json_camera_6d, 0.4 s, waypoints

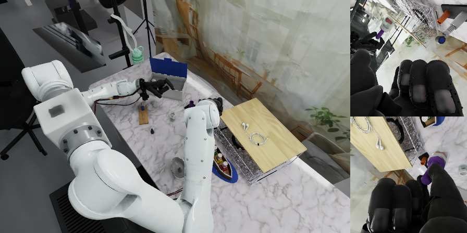R 145 -4 837, -17 44 88, -58 68 -45, 13, tips 8 -129 190, 20 -144 183, 11 -119 114, 15 -111 103, 21 -115 96. L -43 -116 990, 59 70 -40, 80 -56 21, 60, tips -48 119 204, -38 186 204, -11 118 119, -7 114 105, 2 117 92. Camera 964, 0 -60 -80
{"right": {"position": [0.145, -0.004, 0.837], "rotation": [0.796, 0.588, -0.143, -0.582, 0.679, -0.448], "gripper": 0.013, "thumb": [0.008, -0.129, 0.190], "index": [0.020, -0.144, 0.183], "middle": [0.011, -0.119, 0.114], "ring": [0.015, -0.111, 0.103], "little": [0.021, -0.115, 0.096]}, "left": {"position": [-0.043, -0.116, 0.990], "rotation": [0.081, 0.444, 0.892, 0.803, -0.559, 0.205], "gripper": 0.060, "thumb": [-0.048, 0.119, 0.204], "index": [-0.038, 0.186, 0.204], "middle": [-0.011, 0.118, 0.119], "ring": [-0.007, 0.114, 0.105], "little": [0.002, 0.117, 0.092]}}

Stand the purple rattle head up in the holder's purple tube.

{"right": {"position": [0.141, -0.004, 0.841], "rotation": [0.820, 0.527, -0.223, -0.566, 0.689, -0.452], "gripper": 0.000, "thumb": [0.007, -0.129, 0.191], "index": [0.020, -0.145, 0.184], "middle": [0.011, -0.119, 0.114], "ring": [0.015, -0.111, 0.103], "little": [0.021, -0.115, 0.096]}, "left": {"position": [-0.043, -0.116, 0.990], "rotation": [0.082, 0.445, 0.892, 0.803, -0.559, 0.205], "gripper": 0.062, "thumb": [-0.048, 0.119, 0.204], "index": [-0.037, 0.186, 0.204], "middle": [-0.011, 0.118, 0.119], "ring": [-0.007, 0.114, 0.105], "little": [0.002, 0.117, 0.092]}}
